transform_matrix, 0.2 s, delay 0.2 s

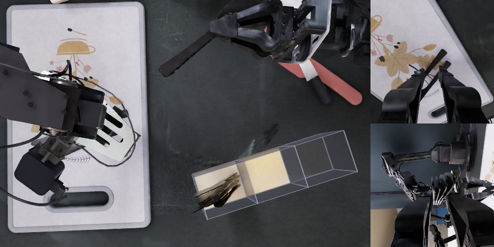R 30 -50 222, 13 99 0, -1 0 -100, 14. L -55 111 53, 1 -2 -100, -56 -83 1, 20. Camera -116 -2 709, 7 -2 -100, 0 -100 2
right matrix: 0.992 -0.011 0.126 0.030 -0.126 0.002 0.992 -0.050 -0.011 -1.000 0.000 0.222; gripper: 0.014
left matrix: 0.827 -0.562 0.007 -0.055 -0.562 -0.827 -0.018 0.111 0.016 0.012 -1.000 0.053; gripper: 0.020

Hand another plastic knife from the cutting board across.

right matrix: 0.992 -0.011 0.126 0.030 -0.126 0.002 0.992 -0.050 -0.012 -1.000 0.001 0.222; gripper: 0.000
left matrix: 0.702 -0.712 0.002 -0.057 -0.712 -0.702 -0.001 0.112 0.002 -0.001 -1.000 0.041; gripper: 0.019
